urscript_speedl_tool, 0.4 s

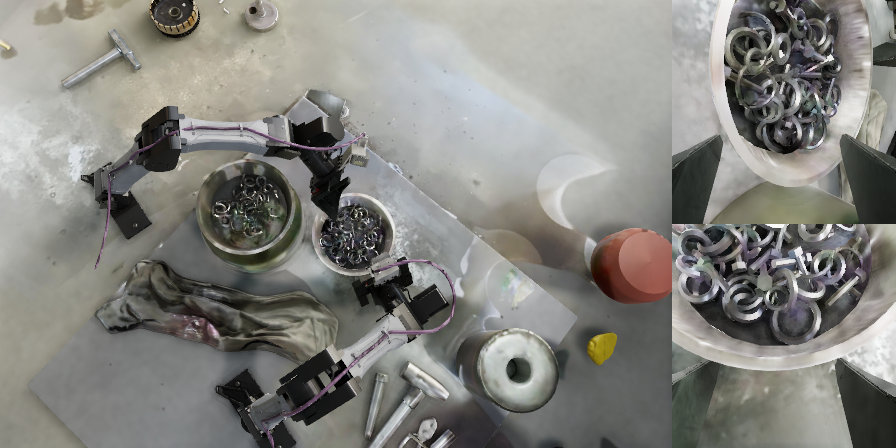R 101 1201 161, -39 47 79, 89 -3 45, 87. L 7 1160 320, 59 56 -58, -4 -70 -72, 87. Camera 1242, 1 97 23, 100 -1 0

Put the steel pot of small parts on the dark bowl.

speedl(in_tool([0.029, -0.003, 0.030, 0.02, 0.03, -0.04]), a=5) # right
rq_move(0) # right
speedl(in_tool([-0.004, 0.038, 0.027, -0.05, -0.01, 0.03]), a=5) # left
rq_move(0) # left
